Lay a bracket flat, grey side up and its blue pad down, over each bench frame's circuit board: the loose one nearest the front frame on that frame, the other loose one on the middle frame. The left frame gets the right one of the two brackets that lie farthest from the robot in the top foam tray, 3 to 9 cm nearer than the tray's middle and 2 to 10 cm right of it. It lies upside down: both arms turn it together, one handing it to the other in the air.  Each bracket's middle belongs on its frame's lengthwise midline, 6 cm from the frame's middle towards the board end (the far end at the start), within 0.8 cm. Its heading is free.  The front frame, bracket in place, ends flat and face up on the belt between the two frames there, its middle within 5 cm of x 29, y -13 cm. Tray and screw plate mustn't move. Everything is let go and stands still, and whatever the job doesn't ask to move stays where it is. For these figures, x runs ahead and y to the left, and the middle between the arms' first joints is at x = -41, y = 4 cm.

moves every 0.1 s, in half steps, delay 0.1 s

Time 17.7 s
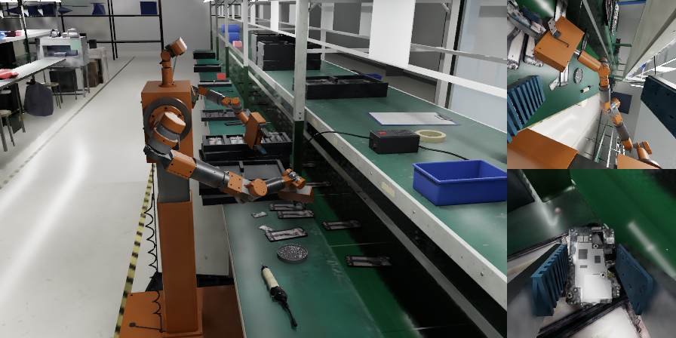C520 R555724733525575562593500463039e493663622 L515657752547535419521406472087e418612855

hold
hold
R500500500500500500516
R500500500500500500516
R500500500500500500512
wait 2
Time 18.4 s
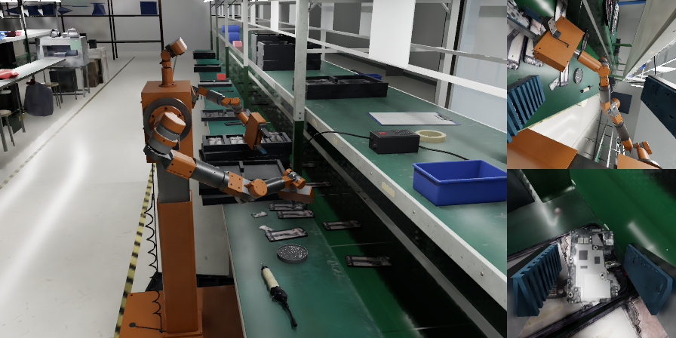C520 R555724733525575562593500463054e493663622 L515657752547535419521406472087e418612855

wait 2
R500488500500500500533
R498476500500500500533
R500472500500500500523
R502472500500500500511
R502470500
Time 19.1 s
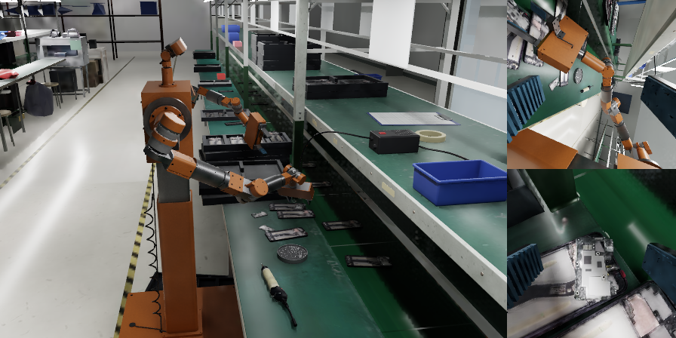C520 R554719734524575562593500463087e494662622 L515657752547535419521406472087e418612855

R502476500
R502488500
hold
hold
hold
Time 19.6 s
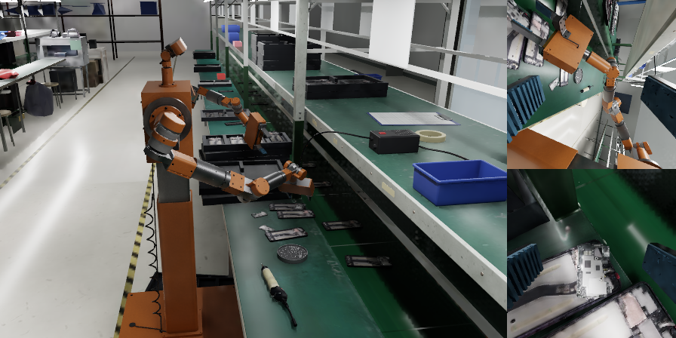C520 R554715734525575562593500463087e495662620 L515657752547535419521406472087e418612855

R488502496498494500500e501502494
R459502490494478499500e504506484
R420502480488460498500e506510473
R386504467486444498500e508514463
R364506452486432500500e509514455
R357508439486428500500e509512455
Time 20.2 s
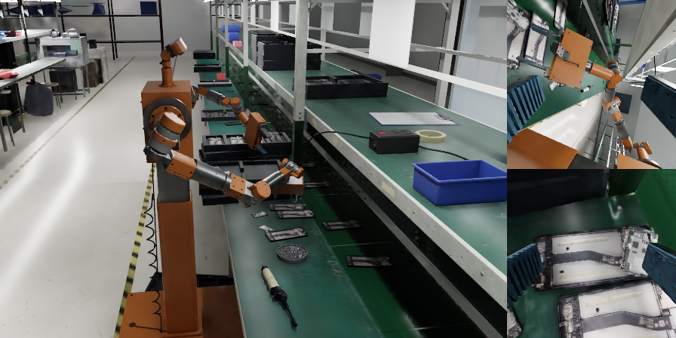C520 R533715728502580560600497499087e497664614 L515657752547535419521406472087e418612855

R364506433490432501500e508512459
R390502437494446501500e505510464
R435502458496468501500e502506476
R478502483498488500500e501502492
R496500497
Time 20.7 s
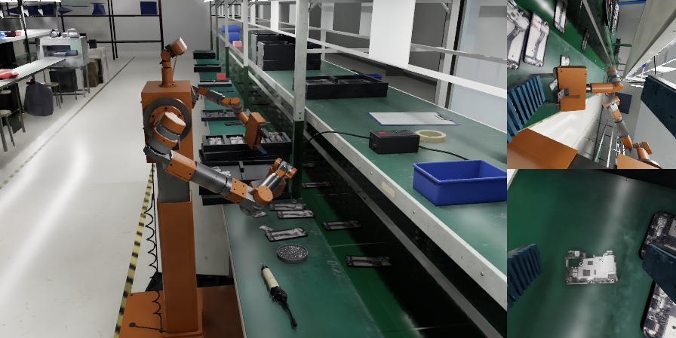C520 R505716714475584548589500546087e498666606 L515657752547535419521406472087e418612855

hold
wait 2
R500518500e494506499
R500552500500502500500e482516499
R498558500e480518499
R496528499e490508501
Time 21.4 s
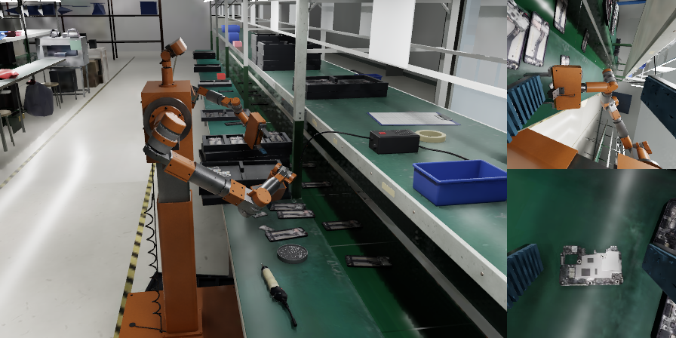C520 R505723714475584548589500546087e497668606 L515657752547535419521406472087e418612855

R498504500
hold
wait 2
R500506500
R500510500
R500506500500500500460
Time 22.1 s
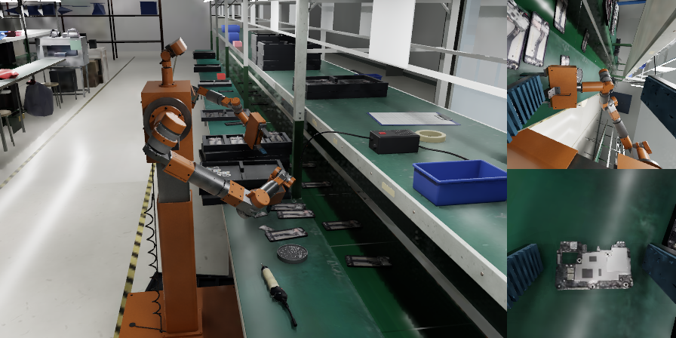C520 R505726714475584548589500546087e495669606 L515657752547535419521406472087e418612855

R500502500500500500460e485510506
R500500500500500500460e485510506
R498500502500500502460
R500502500500500500460
R500500500500500500460
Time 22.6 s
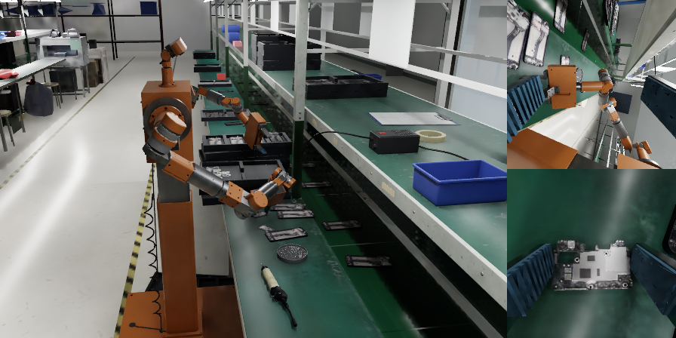C520 R505726714475584548589500546065e493670607 L515657752547535419521406472087e418612855

R500488500
R500476500
R500472500
R502472500e493504505
R502474500e493504507
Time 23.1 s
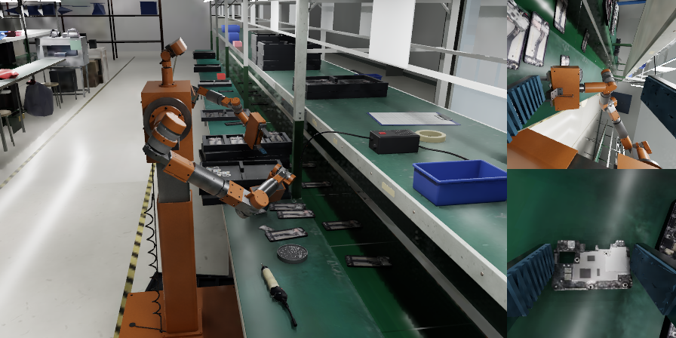C520 R505722714475584548589500546065e494669607 L515657752547535419521406472087e418612855

R498474502
R500478500
R502490500
hold
hold
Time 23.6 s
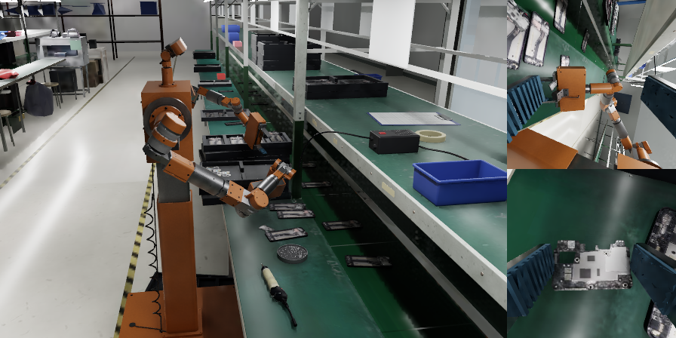C520 R505717714475584548589500546065e494669607 L515657752547535419521406472087e418612855

hold
R529498498500512500490e501500496
R602492491498540498490e508496489
R674482475498570498490e516490484
R705474455500582500490e519488479
R684476444502574500490e519488483
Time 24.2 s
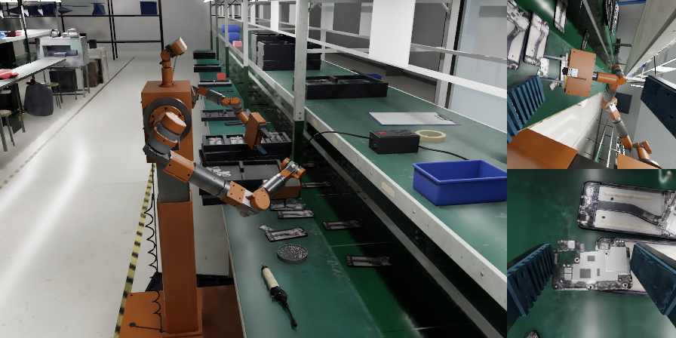C520 R532714710495585553600500509065e496668606 L515657752547535419521406472087e418612855

R620482457504548501490e512492488
R545492482502516500490e505498495
R507498497
hold
hold
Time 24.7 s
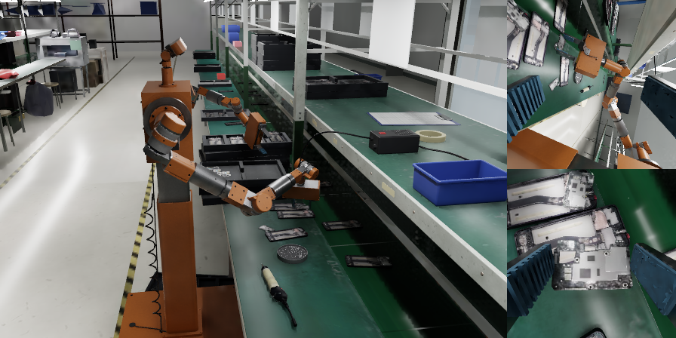C520 R553712703511584553598500480065e499666604 L515657752547535419521406472087e418612855

hold
R503504505e499498504
R512512516e502492516
R522520530502500502490e506482531
R529526539e508476544
R531534539e505472549
R525536536e503472547
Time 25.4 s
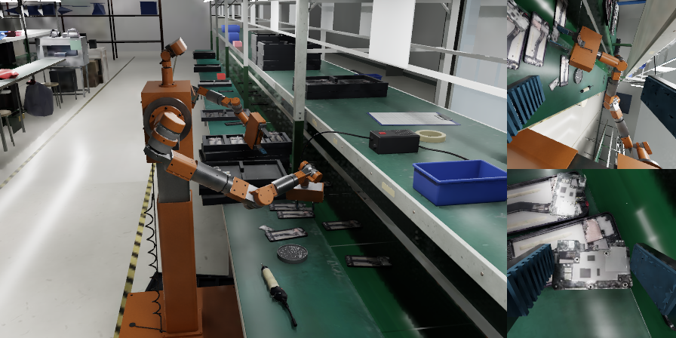C520 R559717709510584553598501480065e500662610 L515657752547535419521406472087e418612855

R518534531e502474543
R513528522498500500490e501478535
R506518511e501488520
R501504504e499496506
hold
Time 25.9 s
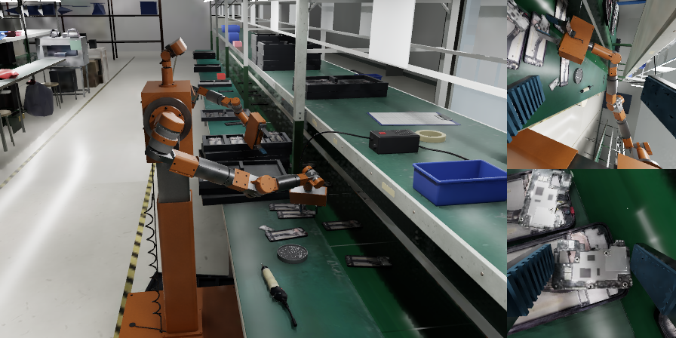C520 R563724715510584553598500480065e501656620 L515657752547535419521406472087e418612855

hold
hold
hold
R500500500500500500516
R500500500500500500516
R500500500500500500512
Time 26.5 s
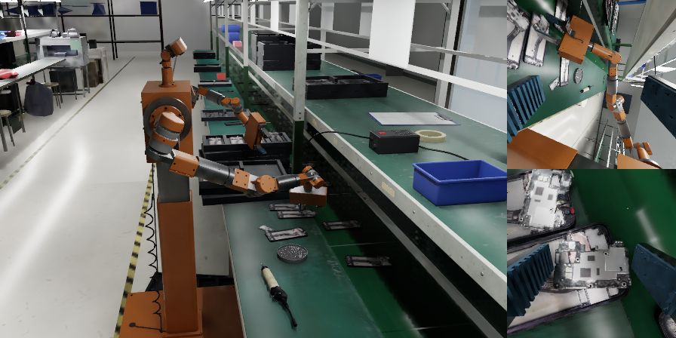C520 R563724715510584553598500480074e501656620 L515657752547535419521406472087e418612855

hold
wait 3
R500488500500500500508
R500476500500500500508
R502472500
R502474500
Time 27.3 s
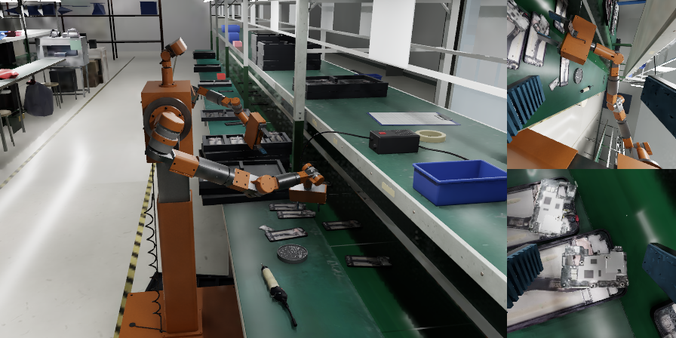C520 R562720716510584553598500481087e501656619 L515657752547535419521406472087e418612855

R500472500
R500476500
R502488500
Re493506503
Re493506503
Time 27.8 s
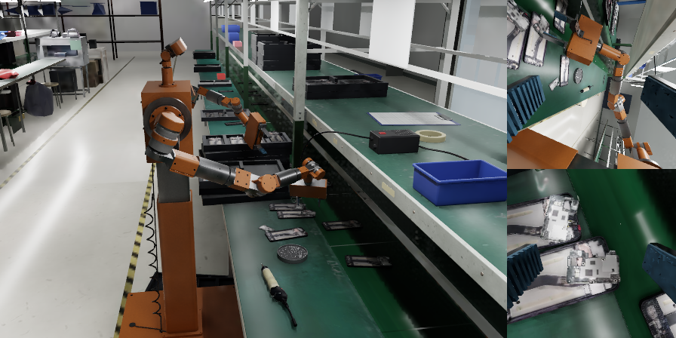C520 R563715716511584553598500480087e502655619 L515657752547535419521406472087e418612855

hold
hold
hold
hold
hold
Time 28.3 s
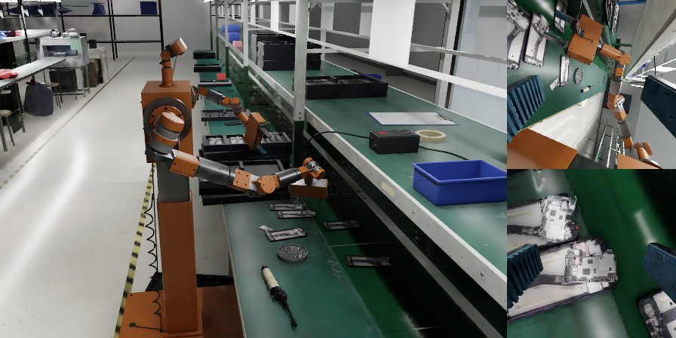C520 R563715716511584553598500480087e502656618 L515657752547535419521406472087e418612855

R493500495500496498500e499506492
R471498479496482497500e500516476
R440498457492462497500e498526457
R412502437491446495500e497536439
R386506421491436495500e492542428
R367510403488430496500e489542422
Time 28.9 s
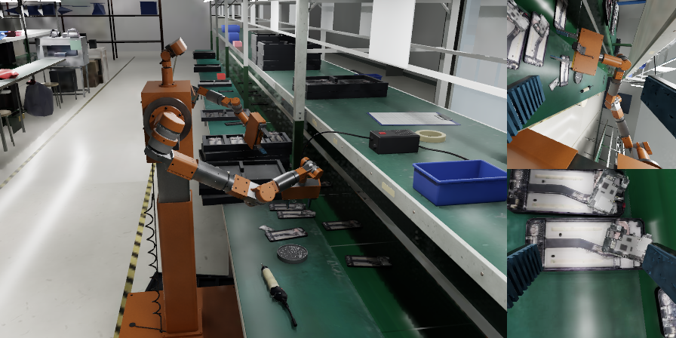C520 R546714705495587549599497515087e501661609 L515657752547535419521406472087e418612855

R362510395488430496500e485538423
R374512394490436499500e484534429
R398512410492448501500e486524443
R439506445496470501500e491514466
R479502479498490500500e496506487
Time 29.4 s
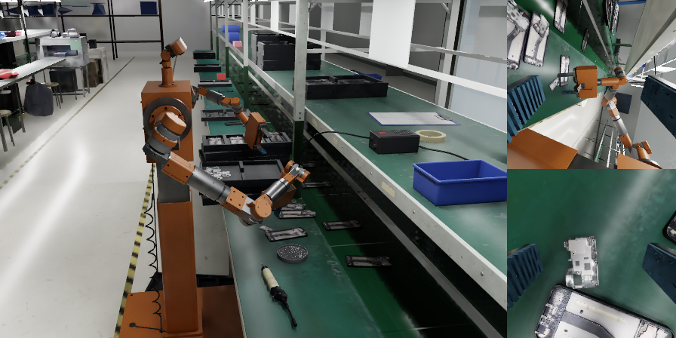C520 R514717680472591531575500567087e498670592 L515657752547535419521406472087e418612855

R499502496
hold
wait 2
R500518500e494506497
R500550500e484514498
R500556500e484514498
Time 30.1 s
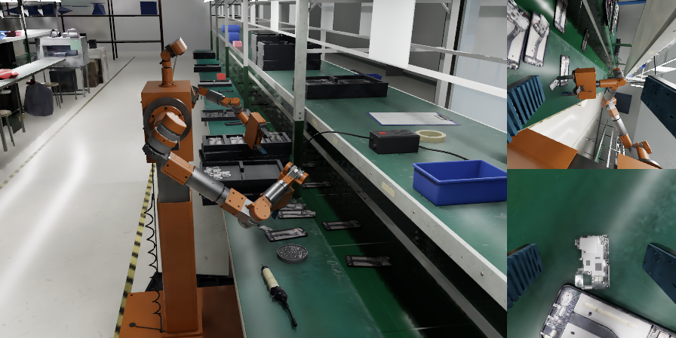C520 R512720679472591530573500569087e497671590 L515657752547535419521406472087e418612855

R498528500e492508499
R498506500
hold
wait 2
R500506500
R500510500
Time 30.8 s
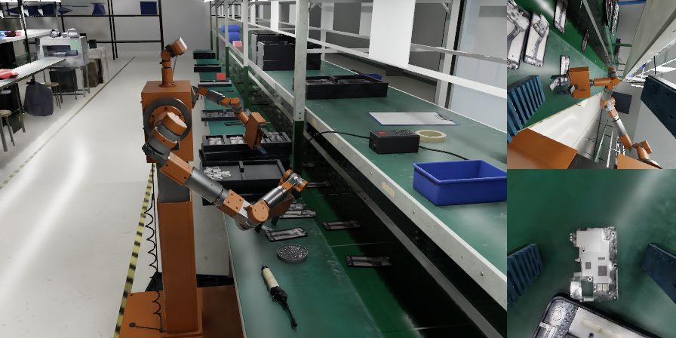C520 R512726679471591530573500569087e495673590 L515657752547535419521406472087e418612855

R500506500500500500460
R500502498500500500460
R500500500500500500460
R500500500500500500460
R500500500500500500460
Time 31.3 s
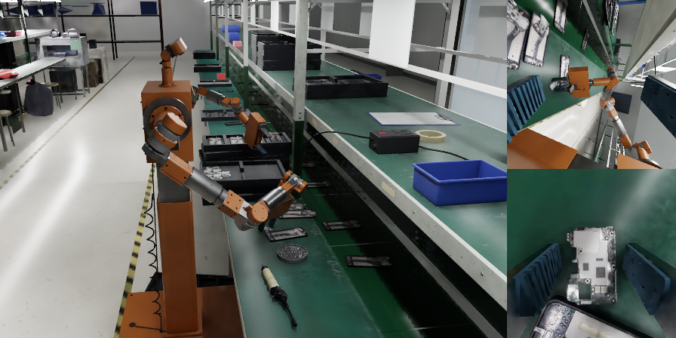C520 R512726679472591531573500569046e495673590 L515657752547535419521406472087e418612855

R500500500500500500460
R500500500500500500461
R500502500500500500461
hold
R500488500
R500476500
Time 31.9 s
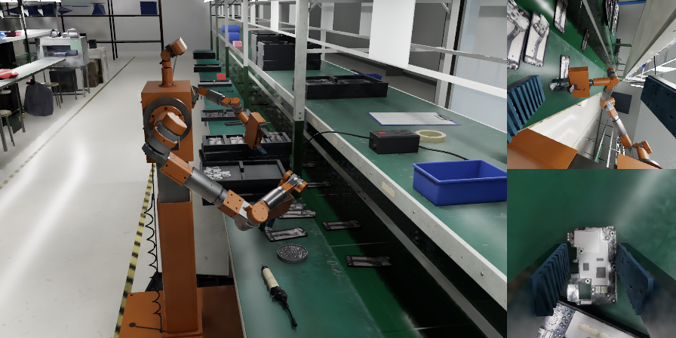C520 R512726679471591530573500569040e495673590 L515657752547535419521406472087e418612855

R500472500
R500472500
R502472502
R502472502
R500480500
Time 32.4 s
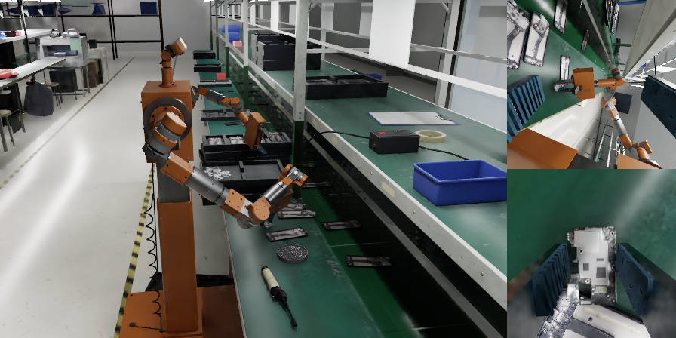C520 R512719679471591530573500569040e496671590 L515657752547535419521406472087e418612855

R502492500
hold
hold
hold
R500500502500502500490e498502502
R499502508498508500490e493506507
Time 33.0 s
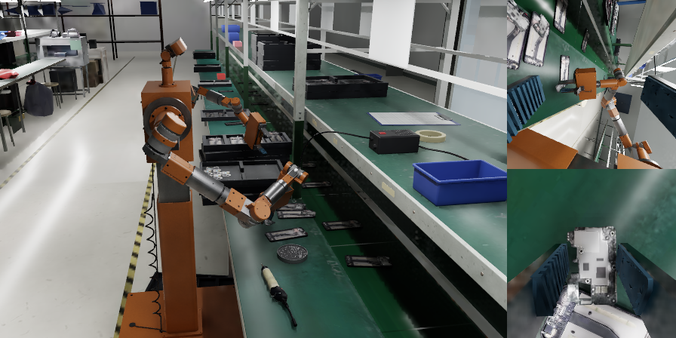C520 R512717679472591530573500569040e497671591 L515657752547535419521406472087e418612855

R502502514496516497490e486510514
R501504522497522495490e477516519
R502504527497530493490e468520524
R506500529495538493490e461524531
R507496531497544493490e456524536
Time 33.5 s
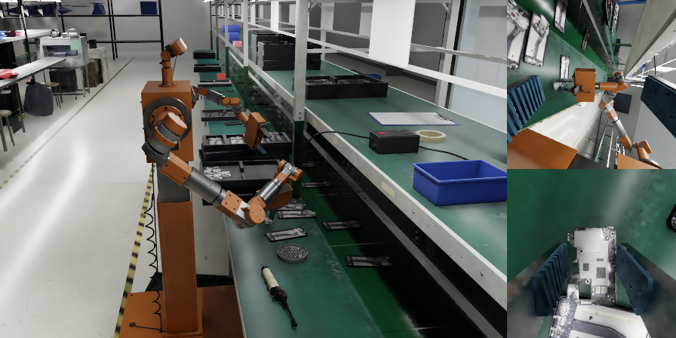C520 R514718683483593531586499551040e491675595 L515657752547535419521406472087e418612855

R511492532499550494490e452524535
R516490527501556494490e448524539
R521486521503562496490e442524540
R524482516505566497490e441520542
R527480506507566497490e440518540
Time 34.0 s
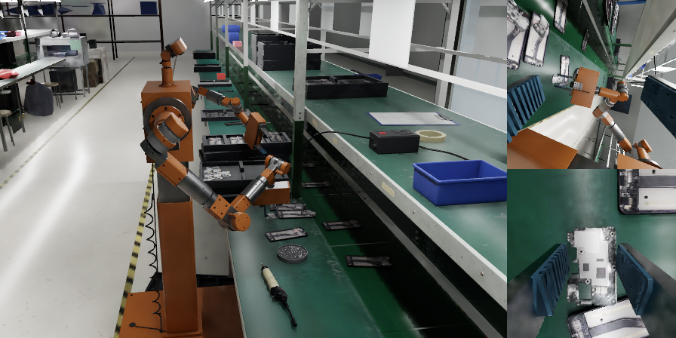C520 R520716689507594533600493499040e478681605 L515657752547535419521406472087e418612855

R527480494508568499490e440514538
R524482485510568501490e440512536
R524484477510566501490e442508534
R521486469508562503490e449504533
R517490466508556503490e453502529
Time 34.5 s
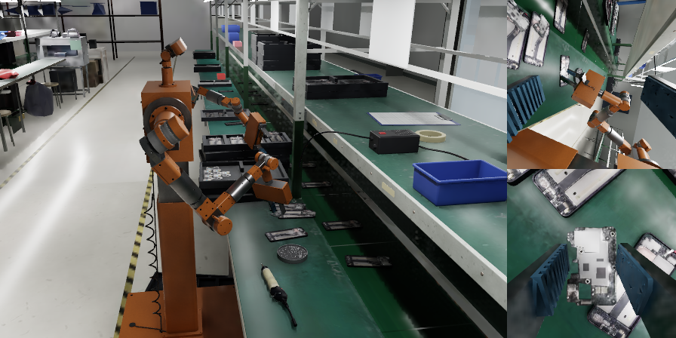C520 R528711685529592528578495438040e463684615 L515657752547535419521406472087e418612855

R515492466508550501490e458502524
R509494469506540503490e467500519
R504498474504528503490e478500513
R502500486502516500490e485500506
R501500494502506500490e493500503
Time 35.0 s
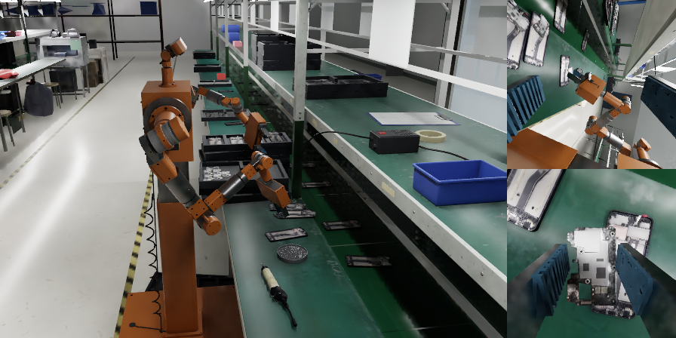C520 R531709677537591520549499413040e454684620 L515657752547535419521406472087e418612855

hold
hold
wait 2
R525520496e511500494
R578562481498500500490e538500475
R610592464e558498462
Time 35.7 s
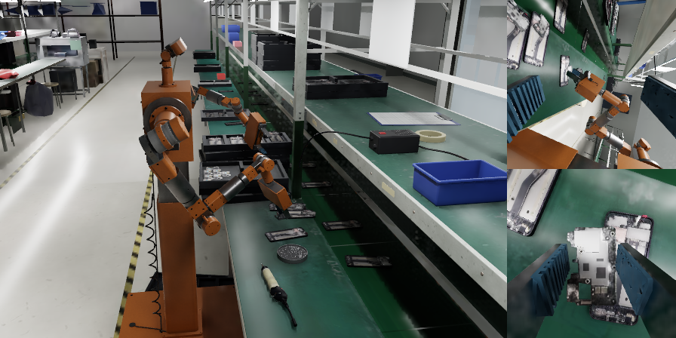C520 R536713676537591521548500412040e455684619 L515657752547535419521406472087e418612855

R590574463e547498469
R537530479e520498487
R507504497
hold
hold
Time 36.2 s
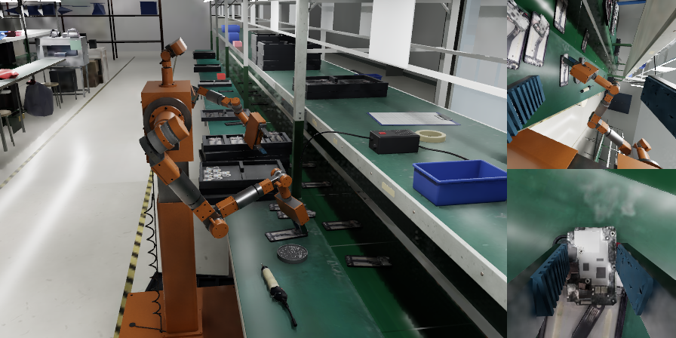C520 R550725670537591519547499412040e463684614 L515657752547535419521406472087e418612855

hold
R500500500502500500516
R500500500502500500516
R498500500500500500513
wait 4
R500488500500500500533
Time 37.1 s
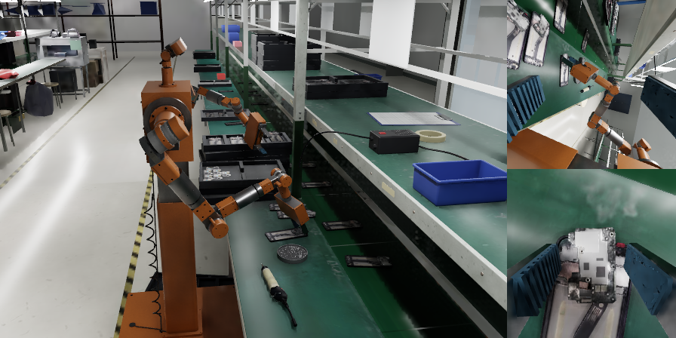C520 R550724671537591520548500412054e463684614 L515657752547535419521406472087e418612855

R500476498500500500533
R502472500500500500523
R502472500500500500510
R502472500
R502476500
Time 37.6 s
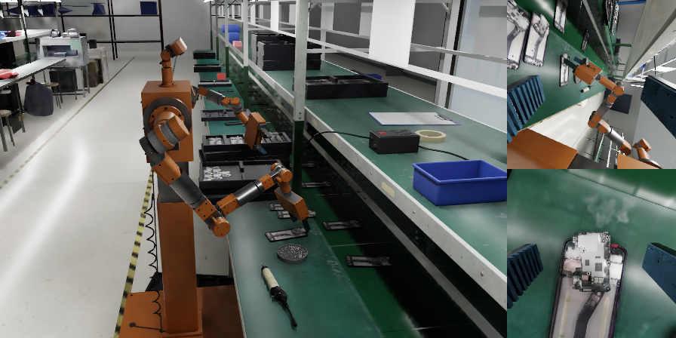C520 R550718671537591520548500412087e464683615 L515657752547535419521406472087e418612855

R500486502
hold
hold
hold
R485504492501508496500e481510493
R447508474501522490500e435532474
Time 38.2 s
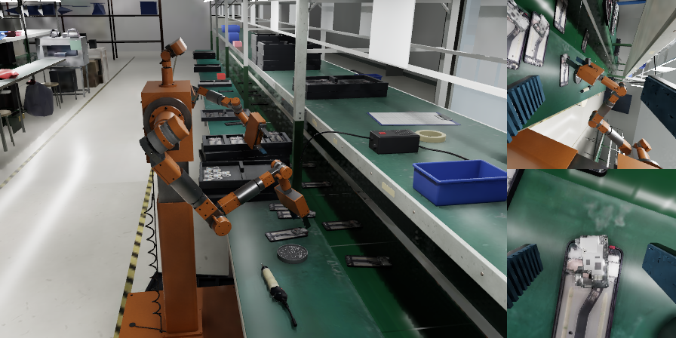C520 R550716671538590520546500411087e463683615 L515657752547535419521406472087e418612855

R414508467504530488500e404540464
R424506479505522491500e420530468
R465504493505508497500e464512485
R492502497
hold
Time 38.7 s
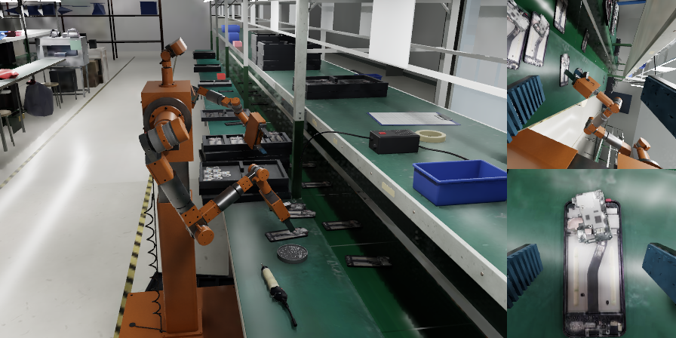C520 R536717666547587515531500405087e449689609 L515657752547535419521406472087e418612855

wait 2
R500516500e495502495
R502544498e488506486
R499550496e486506486
R496524497e493504493
R498504500
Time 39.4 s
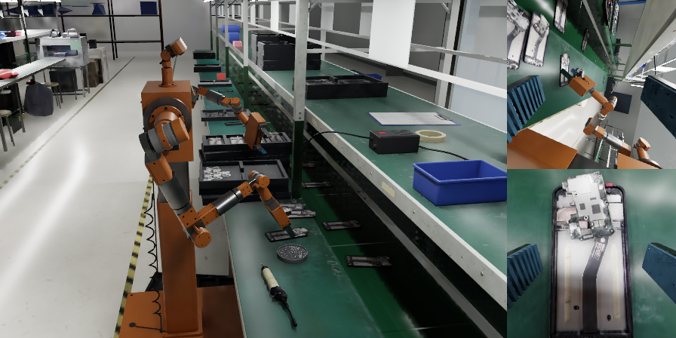C520 R536724665547587515531500405087e447690607 L515657752547535419521406472087e418612855

hold
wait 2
R500512500
R500522500
R500516500
R500504500500500500460
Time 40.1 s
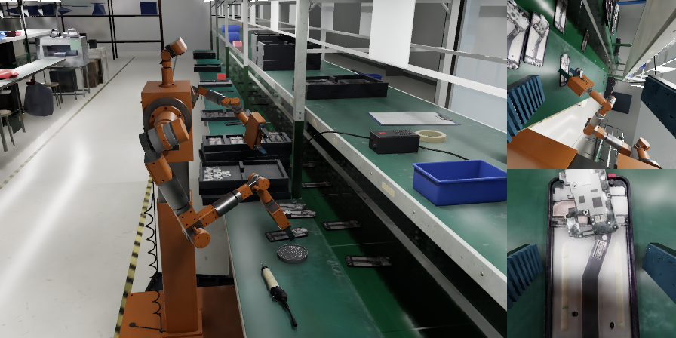C520 R536726665547587515531500405087e446691606 L515657752547535419521406472087e418612855

R500500500500500500460
R500500500498500500460
R498500500500500500460
R498502500500500500460
R500502500500500500460
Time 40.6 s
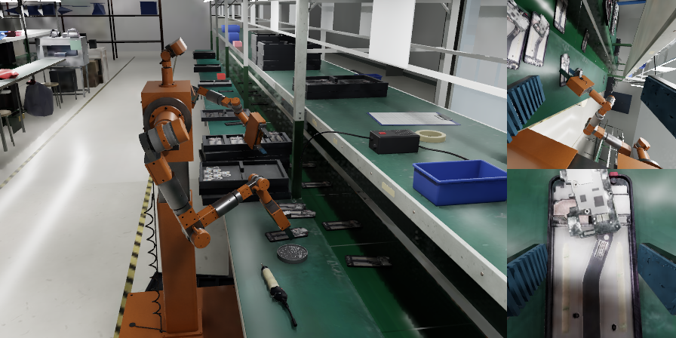C520 R536726665548587515531500405074e446691606 L515657752547535419521406472087e418612855

R500488500
R500476500
R500472500
R502470500
R502472500
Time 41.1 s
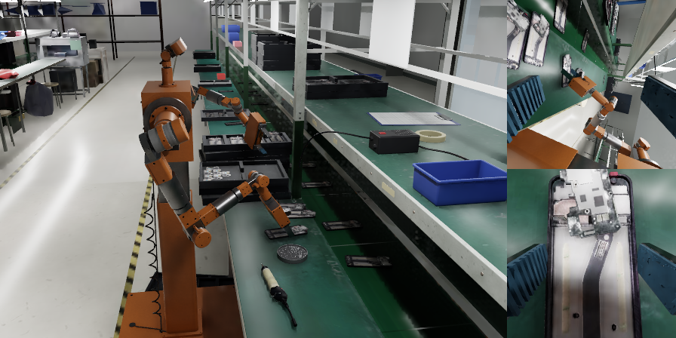C520 R536722665547587515530500405074e447690607 L515657752547535419521406472087e418612855

R502472500
R502472500
R502472502
R500484502
R500496500
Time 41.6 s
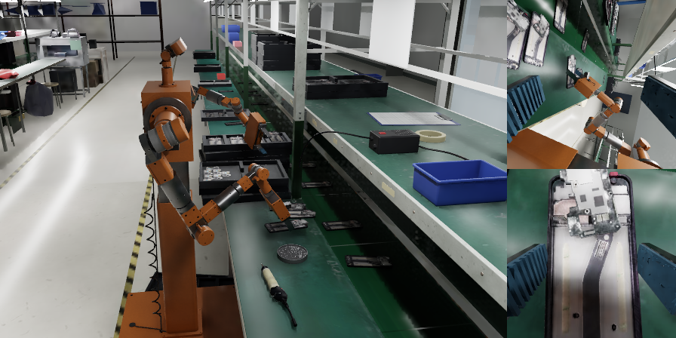C520 R536716665547587515530500405074e449689609 L515657752547535419521406472087e418612855

hold
hold
R510500498498502500490e506498503
R538504491498504500490e521494507
R571508482498508498490e539488510
R599510470496512497490e555482512
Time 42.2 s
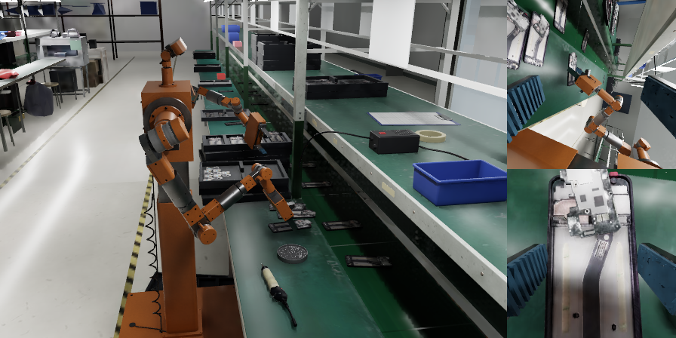C520 R542716664548587513528499404074e453688611 L515657752547535419521406472087e418612855

R618512467496512497490e568474516
R631508465496512497490e578466520
R631506465496512499490e584456522
R628502470500510500490e586450523
R616500481502508500490e582446520
